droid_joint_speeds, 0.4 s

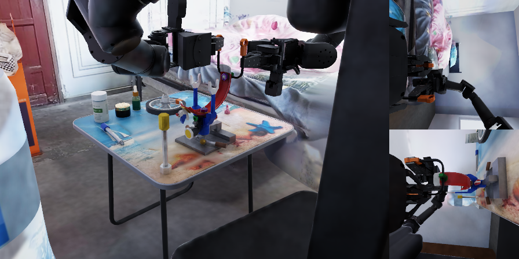R joints -43 -60 106 -90 123 53 -40, 295 -109 237, 1 100 2, -100 1 0, 5. L joints -45 35 -86 -84 53 -25 -35, 393 -92 286, -2 -100 2, -100 2 -4, 12. Camera -349 657 461, 69 -61 -40, -66 -75 0

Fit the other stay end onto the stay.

[0.00, 0.00, 0.00, 0.00, 0.00, 0.00, 0.00, 1.00, 0.00, 0.01, 0.01, -0.04, 0.19, 0.15, -0.06, 1.00]
